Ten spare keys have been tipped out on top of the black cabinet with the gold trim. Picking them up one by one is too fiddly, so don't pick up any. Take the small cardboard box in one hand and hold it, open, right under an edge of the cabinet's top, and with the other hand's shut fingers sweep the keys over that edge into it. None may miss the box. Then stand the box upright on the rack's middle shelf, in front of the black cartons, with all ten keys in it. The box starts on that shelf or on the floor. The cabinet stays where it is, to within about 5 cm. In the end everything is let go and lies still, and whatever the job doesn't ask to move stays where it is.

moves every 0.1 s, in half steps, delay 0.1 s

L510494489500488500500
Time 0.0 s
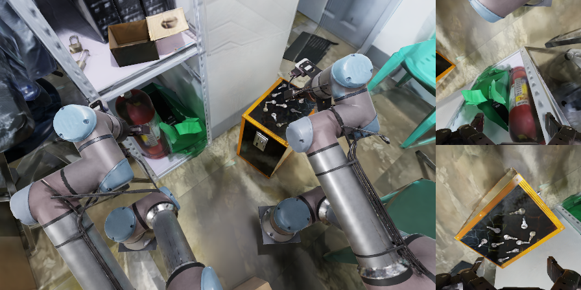C562 R574663385495588548400499492087 L427665348498589546400502493088

L521486477499476502500
L538470466496456503500
L551458459495440502500
L544458467496446503500
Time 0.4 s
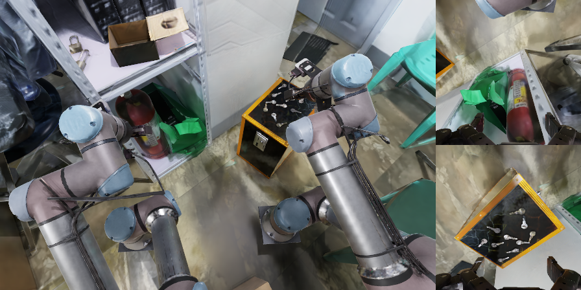C562 R574663385495588548400499492087 L430663344493590543402501482088

L556444471493434501495
L546452481496446500495
L558438481490430497495
L568424486488418494490
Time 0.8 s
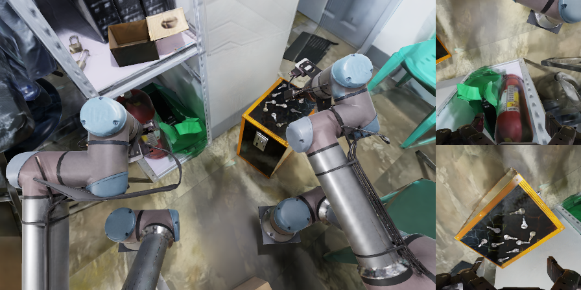C562 R574663385495588548400499492087 L436657341483591537409500458084

L577410491484402487495
L581398500482394482492
L583392510483388477492
L579388521484386471492
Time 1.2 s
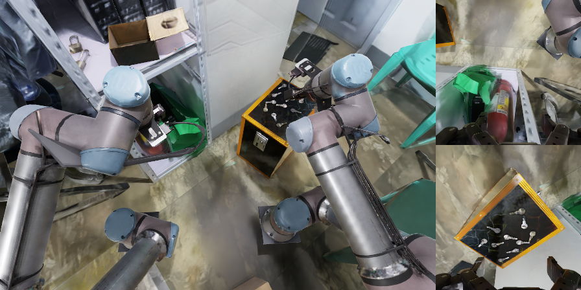C562 R574663385495588548400499492087 L445646340477595522433501425078

L575386528485384468492
L570386539490384463491
L564386547495384459492
L554388556500386457491
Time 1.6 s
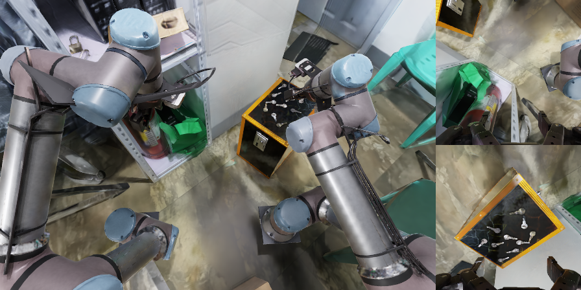C562 R574663385495588548400499492087 L454633344484598507476503403070

L547388561504386454492
L537390567511386454491
L530392572515388454492
L518396577521388455491
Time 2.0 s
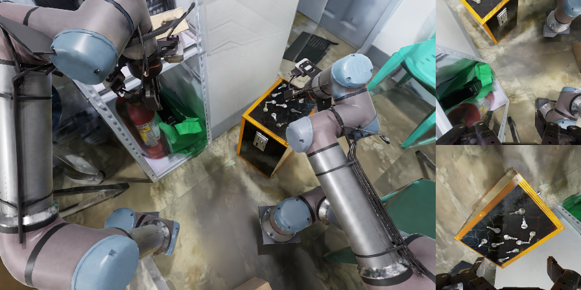C562 R574663385495588548400499492087 L459619351500600506524506403062

L510400580525388457492
L499404583532388460491
L489408585536388462492
L476414585540390467491
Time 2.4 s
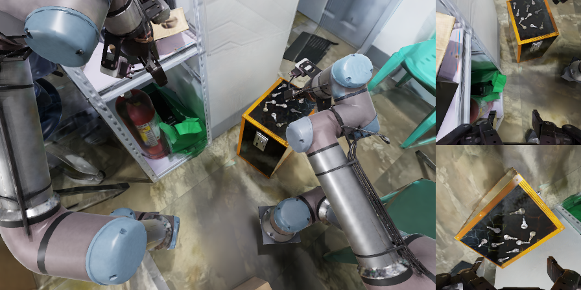C562 R574663385495588548400499492087 L461608361511597520566508426054

L465418583544390469492
L449428580547390475491
L436436579548390478492
L416450574550388483493
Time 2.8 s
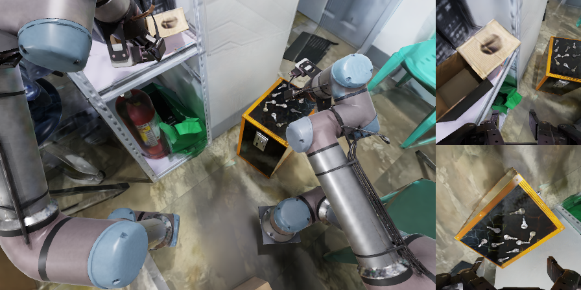C562 R574663385495588548400499492087 L456599371508591542593508465046

L402460571552388487493
L379482563550390490500
L362500556549394492500
L364522548541410495500
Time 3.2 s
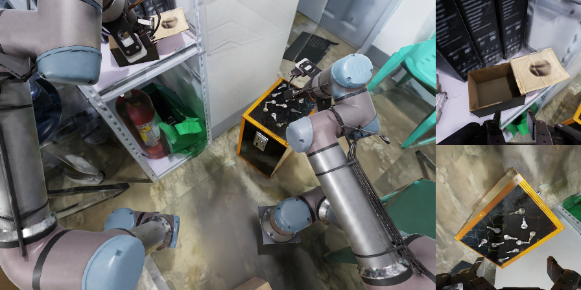C562 R574663385495588548400499492087 L443595380488580559599506512039

L370536540536426496500
L397540532524448497500
L424540528516466499500
L452530518509480500500
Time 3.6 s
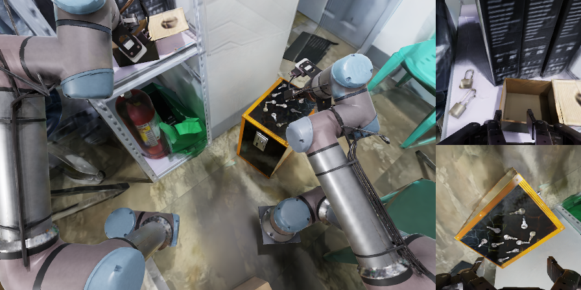C562 R574663385495588548400499492087 L429599384471572563591501540039

L471520512504490500500
L486510506503494499500
L492504503
L497502501
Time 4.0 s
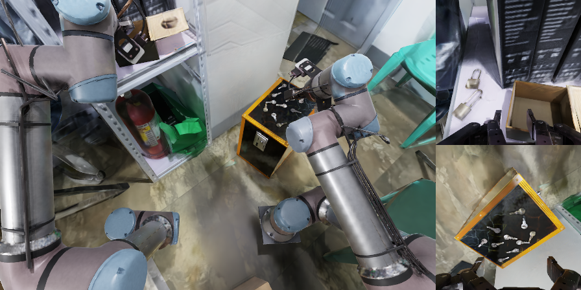C562 R574663385495588548400499492087 L426602386469571563590500544039

hold
hold
hold
hold
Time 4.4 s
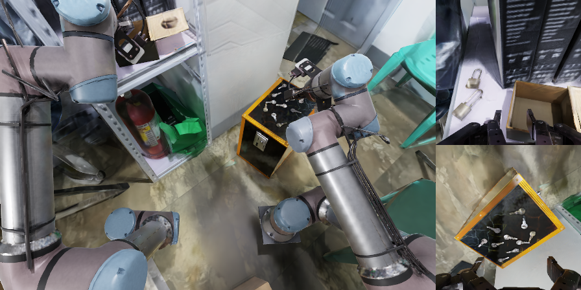C562 R574663385495588548400499492087 L425602386469571563589500545039

L491518518500504500500
L482540534499510502500
L474558550499510502500
L469572563499510502500
L471568559500506500492
L474562554500504500492
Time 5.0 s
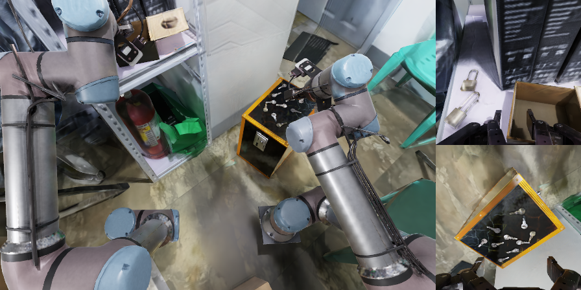C562 R574663385495588548400499492087 L423609392470571564591500542039

L483542536500502500483
L491524522500500500483
L496512512500500500467
L499506506500500500469
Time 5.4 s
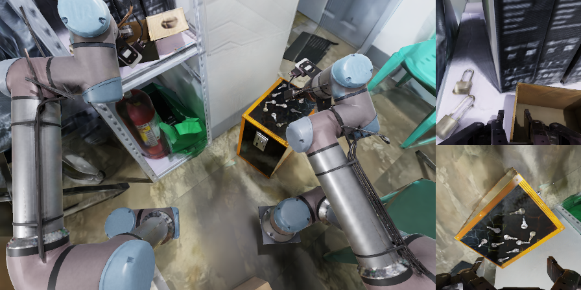C562 R574663385495588548400499492087 L421613396471571565591500541024

L500504504500500500476
L499504502500500500478
L499502502500500500490
hold
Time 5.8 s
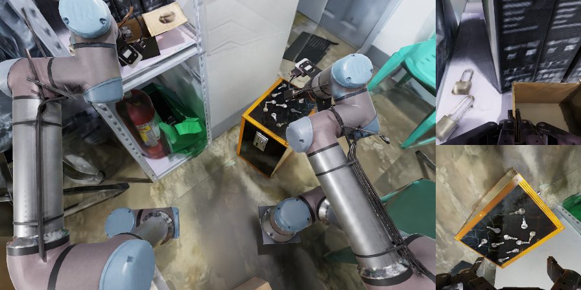C562 R574663385495588548400499492087 L420614396471570565591500541004

hold
hold
R500500500500500500493 L495482488498494499497
R500500500500500500493 L491462477498488499497
R500500500500500500485 L502446449498476499497
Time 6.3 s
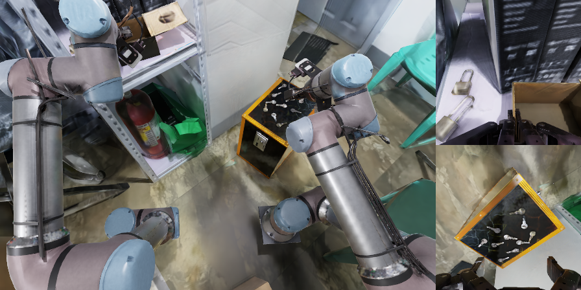C562 R574663385495588548400499492087 L420613396470571564591500542004

R500500500500500500485 L517434425500466500497
R500500500500500500482 L536442406500466500497
R500500500500500500485 L550452391500470500497
R500500500500500500483 L562464386502482501497
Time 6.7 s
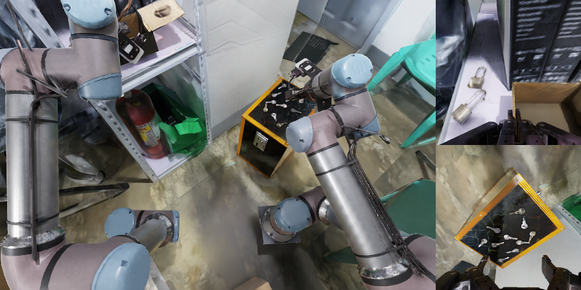C562 R574663385495588548400499492070 L423606385461571559583500555004

R500500500500500500486 L568474382502492501497
R500500500500500500483 L576486377502506501497
R500500500500500500485 L581498375502516501497
R500500500500500500482 L601526372502534501497
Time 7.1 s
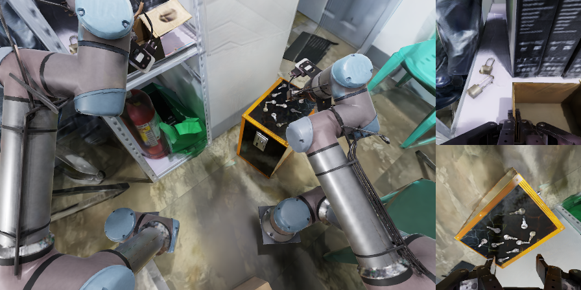C562 R574663385495588548400499492058 L431604373461571559583500556004

R500500500500500500485 L618552370500550500497
R500500500500500500482 L631592392500566500497
R500500500500500500485 L640622418501576498497
R500500500500500500482 L641650454503576499497
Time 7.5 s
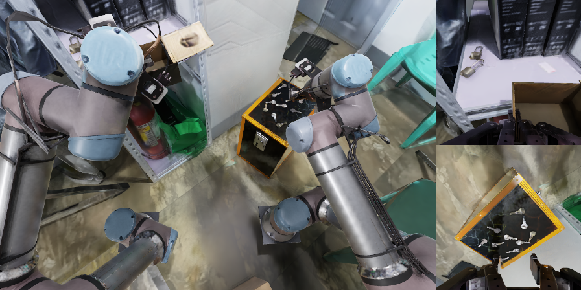C562 R574663385495588548400499492043 L445611359474571566593500537004

R500500500500500500485 L639666485503572499497
R500500500500500500482 L635674510503566499497
R500500500500500500485 L632678528503560499497
R500500500500500500483 L628680540503556499497
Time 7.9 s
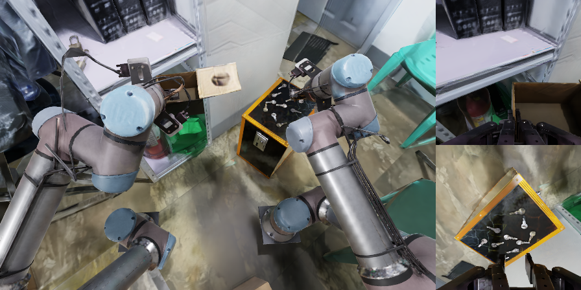C562 R574663385495588548400499492028 L462631358495570571600499509004

R500500500500500500485 L626680548503552499497
R502514501494498499483 L626678553501548498497
R503526504488496498486 L624678556501546498497
R505554507477492497483 L626678557501544498497
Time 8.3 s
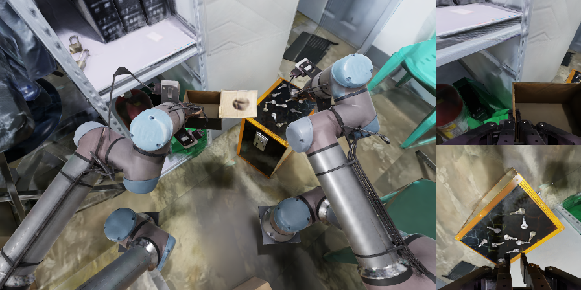C562 R574663385495588547400499491014 L477653365510570571599499487004

R509574509466488496486 L625676559501544498497
R513600514455486495490 L627676555501544498497
R515620515447484493493 L628676553501544498497
R517632516446482492500 L630676550501546498497
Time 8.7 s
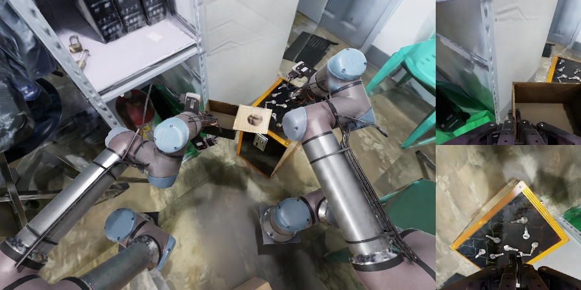C562 R575673386495594533401500487000 L492674372523570568595498470004

R517640516444482491500 L632676546501548498497
R515644515448484491500 L632674537501550498497
R514644512455486490500 L633672531501552498497
R511630508465488493500 L622660521501550498497
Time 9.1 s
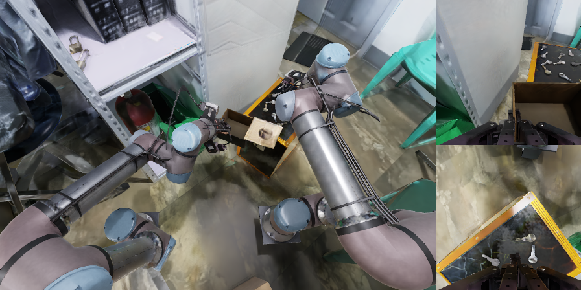C562 R577692389498600509402500479000 L510698378538569561586497449004

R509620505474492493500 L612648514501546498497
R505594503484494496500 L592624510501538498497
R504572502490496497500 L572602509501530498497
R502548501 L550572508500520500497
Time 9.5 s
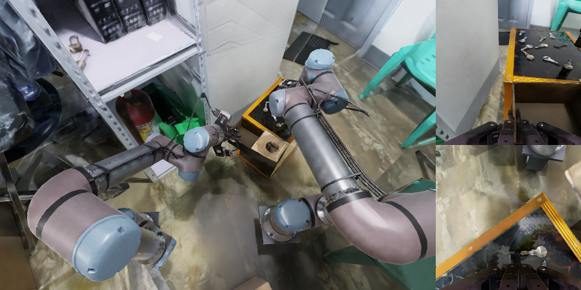C562 R578703389500600501403500476000 L520713380548569555577497437004

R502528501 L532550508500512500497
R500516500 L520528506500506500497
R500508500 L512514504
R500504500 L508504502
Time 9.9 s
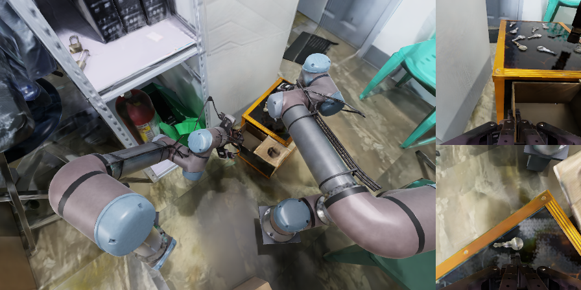C562 R578706389500600500403500476000 L524719381550569552575497433004

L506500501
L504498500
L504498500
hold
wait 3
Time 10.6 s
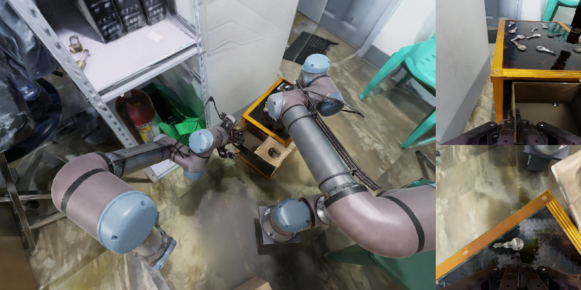C562 R578707389500600500403500476000 L525719381550569552574497433004

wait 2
R476500519500498500500 L493500496
R452502540500494500500 L487500491
R435502554500492500500 L473500499
R426502563500490500500 L463500510
R444502547500492500500 L456500524500502500497
R463500532 L451500533
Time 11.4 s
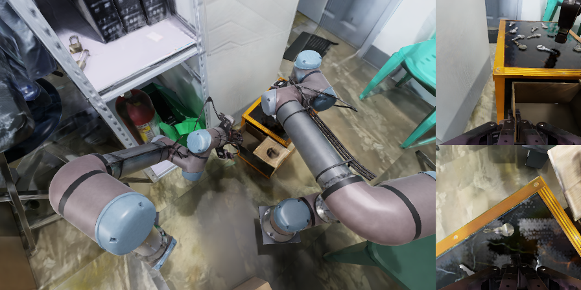C562 R570707395500600500404500472000 L522718381551569552574497433004

R480506517 L460500538
R491514509 L469500538
R495516504 L482502534
R499516502 L492500528
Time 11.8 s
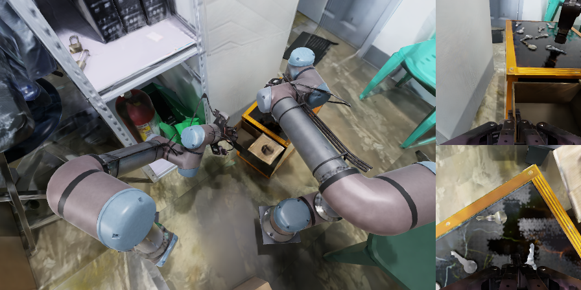C562 R568708397500600500404500471000 L517718385551569552573497432004

R500514500 L499502520
R500510500 L500502513
R500506500 L498502508
R500504500 L498502504
